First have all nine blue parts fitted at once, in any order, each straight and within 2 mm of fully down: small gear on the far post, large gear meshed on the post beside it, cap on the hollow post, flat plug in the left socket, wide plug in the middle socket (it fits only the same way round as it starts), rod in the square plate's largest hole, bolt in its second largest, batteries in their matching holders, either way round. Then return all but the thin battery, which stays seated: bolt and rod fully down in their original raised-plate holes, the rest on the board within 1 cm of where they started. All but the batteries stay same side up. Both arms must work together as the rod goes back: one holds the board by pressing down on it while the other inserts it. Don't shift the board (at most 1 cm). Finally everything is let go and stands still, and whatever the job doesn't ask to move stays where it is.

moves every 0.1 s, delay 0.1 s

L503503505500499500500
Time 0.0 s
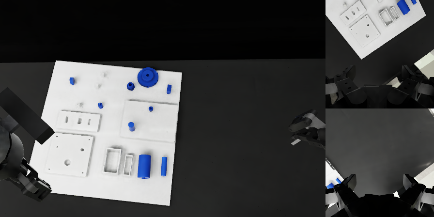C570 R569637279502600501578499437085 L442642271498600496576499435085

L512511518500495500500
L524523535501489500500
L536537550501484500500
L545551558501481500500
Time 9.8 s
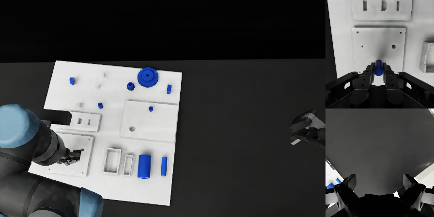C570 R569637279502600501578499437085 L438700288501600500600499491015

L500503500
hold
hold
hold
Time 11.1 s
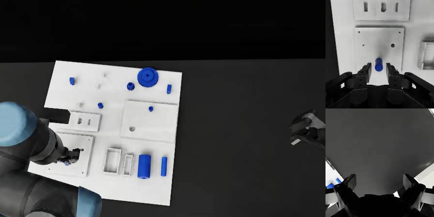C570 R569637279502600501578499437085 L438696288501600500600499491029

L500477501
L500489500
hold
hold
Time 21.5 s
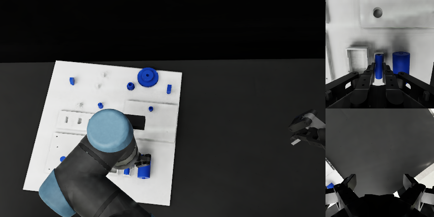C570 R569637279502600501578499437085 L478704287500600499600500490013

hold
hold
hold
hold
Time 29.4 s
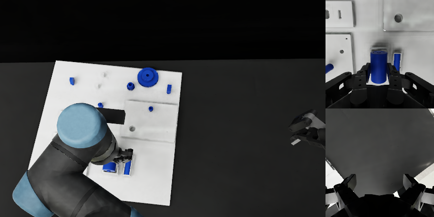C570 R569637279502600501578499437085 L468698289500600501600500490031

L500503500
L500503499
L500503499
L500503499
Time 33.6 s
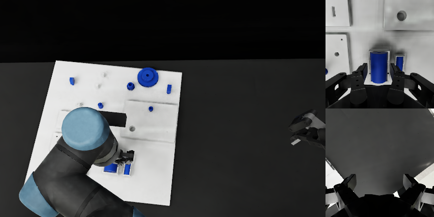C570 R569637279502600501578499437085 L468703289500600501600500490043

L501480501501500500482
L500485501501500500482
L501492501501500500483
L501495501
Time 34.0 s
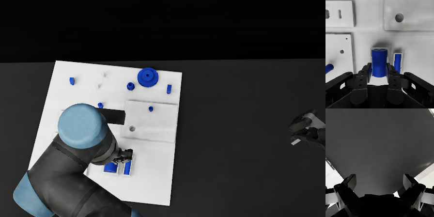C570 R569637279502600501578499437085 L468698289500600501600500490026

L501498501
L501498501
L501498501
L501498501
hold
L506498509
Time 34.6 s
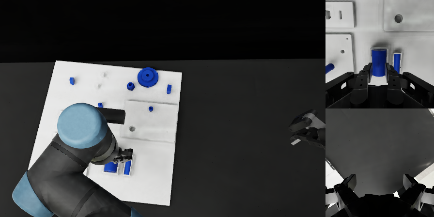C570 R569637279502600501578499437085 L468697289500600501600500490025

L521497530
L539497556499500500500
L552501574
L555506578
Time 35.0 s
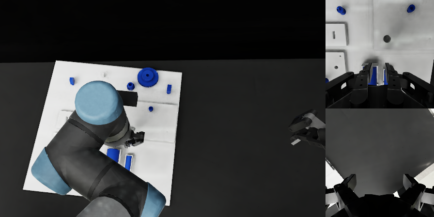C570 R569637279502600501578499437085 L479696306500600501600500490025

L549511568
L533511546498500500500
L515508520
L503504504
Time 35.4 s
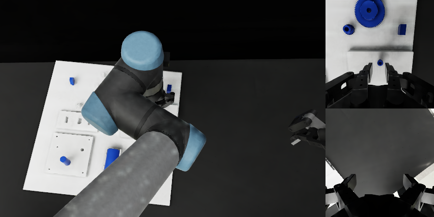C570 R569637279502600501578499437085 L493698326500600500600500490025

L499502499
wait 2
L500503500
L500505500
L500506500
L500505499
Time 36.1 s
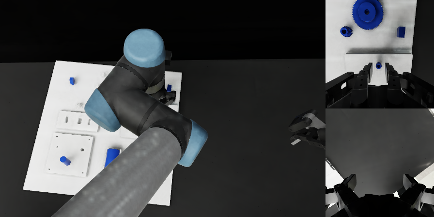C570 R569637279502600501578499437085 L493700326500600500600500490025

L499505499
L499504499
L500505499
L500505499
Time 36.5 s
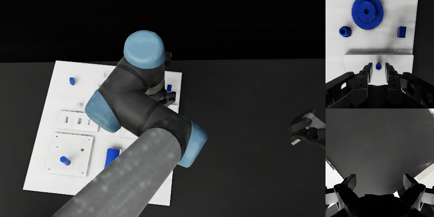C570 R569637279502600501578499437085 L493701326500600500600500490025

L499505499
L499504499
L499505499
L500505499
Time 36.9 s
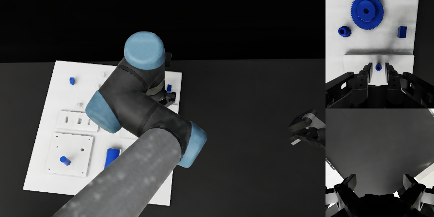C570 R569637279502600501578499437085 L493702326500600500600500490025

L499505499
L499504499
L499505499
L500504499
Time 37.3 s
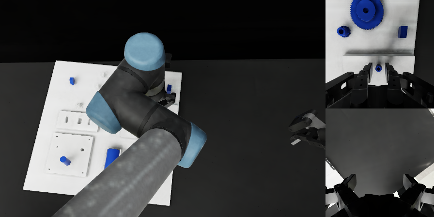C570 R569637279502600501578499437085 L493702326500600500600500490025

L500503499
hold
L499501499500500500475
L499501499500500500475
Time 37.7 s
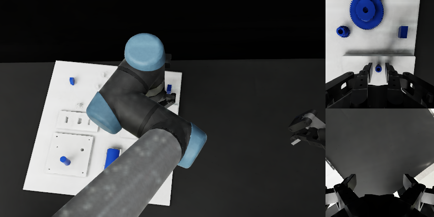C570 R569637279502600501578499437085 L493703326500600500600500490024

L500500499500500500476
L500499500500500500489
L500499500500500500489
L500499500500500500489
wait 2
L500498501
L500497502
L500494502
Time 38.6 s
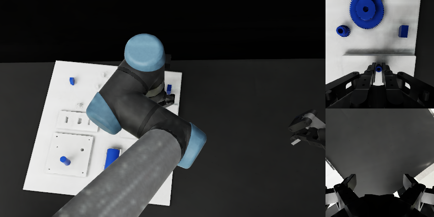C570 R569637279502600501578499437085 L493703326500600499600500490011

L500493501
L500492501
L500492501
L500489501
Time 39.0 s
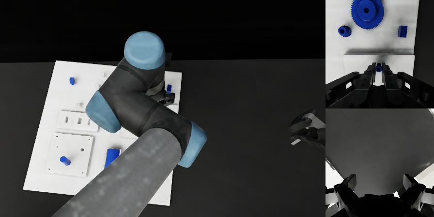C570 R569637279502600501578499437085 L493701326500600499600500490011

L500486501
L500489502
L500494502
L500498502
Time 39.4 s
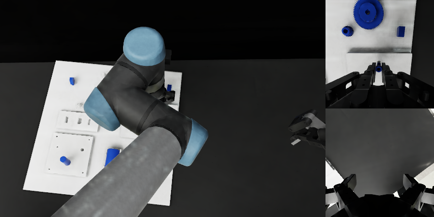C570 R569637279502600501578499437085 L493698326500600499600500490011

L500498501
L500498501
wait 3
L489499496
L460499484
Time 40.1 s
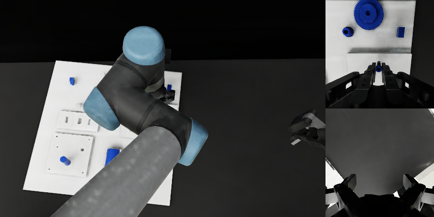C570 R569637279502600501578499437085 L492697326500600500600500490011

L424499466
L401501448
L398504437
L415507438
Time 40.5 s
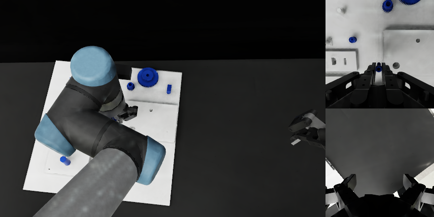C570 R569637279502600501578499437085 L461698309500600500600500490011

L444507455
L475504478
L494502494
hold
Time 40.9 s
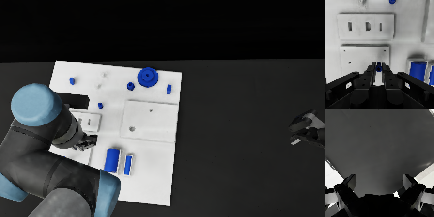C570 R569637279502600501578499437085 L447699297500600500600500490011

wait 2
L500502499
L500503499
L500503499
L500504499
L500503499
